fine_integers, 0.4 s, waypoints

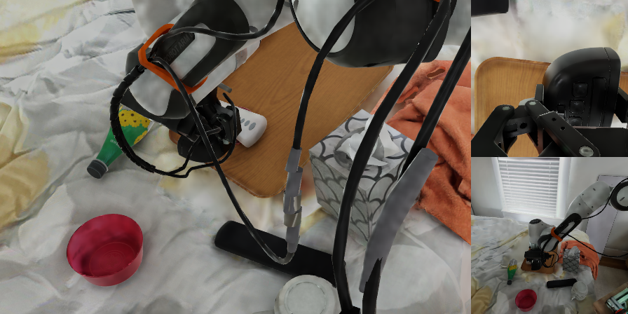R 500 484 63, -2 2 -100, 46 89 1, 69. Camera -122 205 862, 57 23 -79, 13 -97 -18
49955,48446,6279,-7381,-30315,-200,6853

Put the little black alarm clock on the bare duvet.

43236,57126,5779,-670,-31414,29,2891
